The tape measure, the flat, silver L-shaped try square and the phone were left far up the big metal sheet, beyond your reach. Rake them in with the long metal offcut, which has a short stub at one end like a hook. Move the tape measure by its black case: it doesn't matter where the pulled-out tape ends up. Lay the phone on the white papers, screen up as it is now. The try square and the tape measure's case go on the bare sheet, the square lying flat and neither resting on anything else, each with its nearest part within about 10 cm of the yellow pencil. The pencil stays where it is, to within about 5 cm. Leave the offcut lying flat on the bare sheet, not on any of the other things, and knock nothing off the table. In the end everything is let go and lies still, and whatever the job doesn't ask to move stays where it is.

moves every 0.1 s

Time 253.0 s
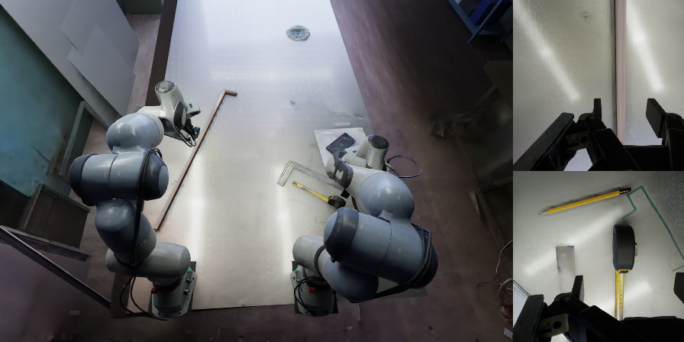C560 R600766382500600500452501413088e565639287 L424759442504599511406500533050e421645326

R501501503
R501500503
R500500503
R500500502
hold
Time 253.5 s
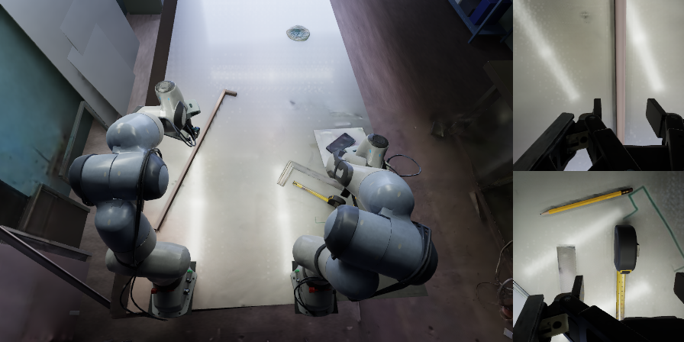C560 R601767383500600500452500412088e565639288 L424759442504599511406500533050e421645326

hold
hold
hold
hold
hold
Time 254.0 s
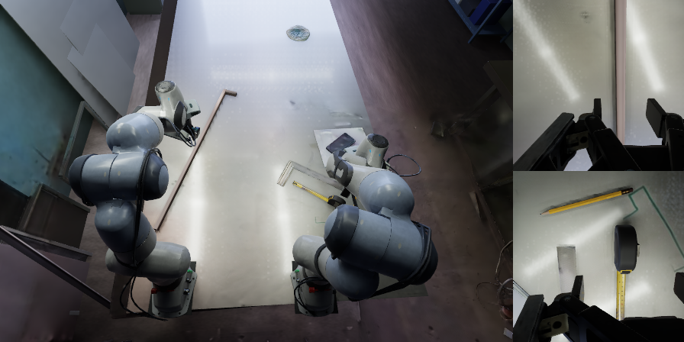C560 R601767383500600500452500412088e565639289 L424759442504599511406500533050e421645326

hold
hold
hold
hold
hold
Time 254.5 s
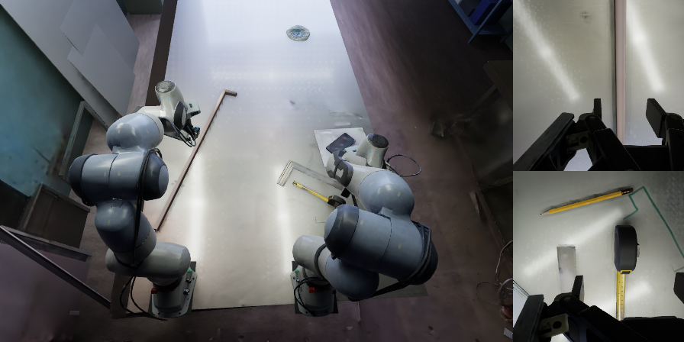C560 R601767383501600500452500412088e565639289 L424759442504599511406500533050e421645326

hold
hold
hold
hold
hold
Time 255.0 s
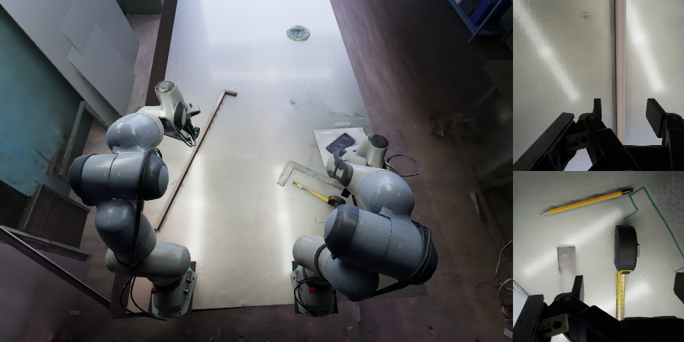C560 R601767383501600500452500412088e565639289 L424759442504599511406500533050e421645326

done
